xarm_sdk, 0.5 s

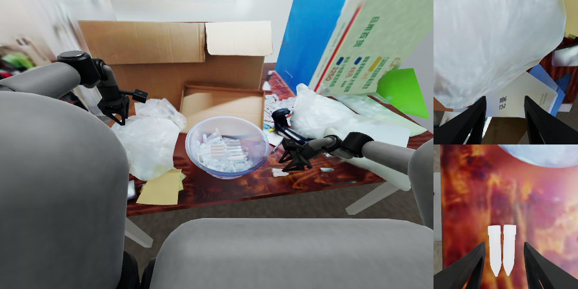R 445 -216 51, -2 60 -80, 100 1 -1, 41. L 531 413 225, -1 4 -100, -99 -17 1, 40. Base. Camera 63 59 572, 70 0 -72, 0 -100 0
right.set_servo_cartesian([445.3, -216.2, 51.4, -179.3, -36.7, 90.4])
right.set_gripper_position(390)
left.set_servo_cartesian([531.2, 413.0, 225.3, 179.6, 2.5, -80.2])
left.set_gripper_position(379)
base.move(0.0, 0.0, 0.0)

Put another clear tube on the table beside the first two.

right.set_servo_cartesian([454.4, -204.7, 171.7, -180.0, -33.6, 90.1])
right.set_gripper_position(401)
left.set_servo_cartesian([531.1, 413.0, 225.0, 179.5, 2.5, -80.2])
left.set_gripper_position(376)
